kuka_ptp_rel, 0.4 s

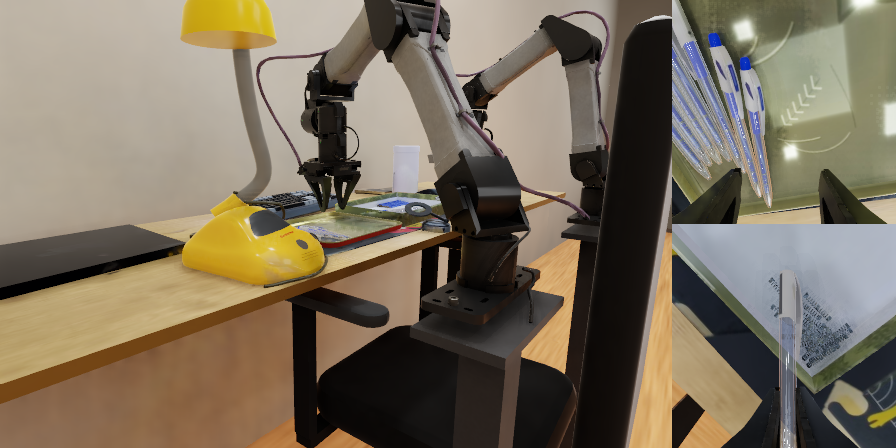R joints -3 100 67 -53 -10 -53, 322 -298 68, 8 17 -98, 77 -64 -5, 8. L joints -23 125 102 -66 1 -10, 391 144 61, 1 -2 -100, -22 -98 2, 42. Camera -182 794 198, 64 -74 -20, -76 -66 0

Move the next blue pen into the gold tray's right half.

R: PTP_REL {A1 -0.42, A2 1.50, A3 0.21, A4 2.88, A5 -11.97, A6 -11.95}
R: GRIP(0.0)
L: PTP_REL {A1 -0.08, A2 0.65, A3 -3.31, A4 3.92, A5 -0.25, A6 0.07}
L: GRIP(42.5)
